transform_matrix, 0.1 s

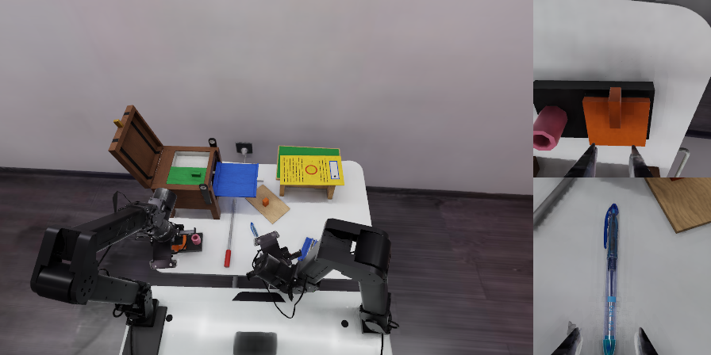R 190 -21 46, 67 31 -67, 42 -91 0, 33. L 216 273 76, 16 1 -99, -9 100 0, 22. Camera -185 -49 1007, 57 4 -82, 3 -100 -2
right matrix: 0.609 0.423 0.671 0.190 0.286 -0.906 0.312 -0.021 0.740 0.001 -0.673 0.046; gripper: 0.033
left matrix: -0.983 -0.092 0.156 0.216 -0.091 0.996 0.011 0.273 -0.157 -0.003 -0.988 0.076; gripper: 0.022

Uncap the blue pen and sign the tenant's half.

right matrix: 0.608 0.424 0.671 0.195 0.285 -0.905 0.314 -0.015 0.741 0.000 -0.671 0.042; gripper: 0.034
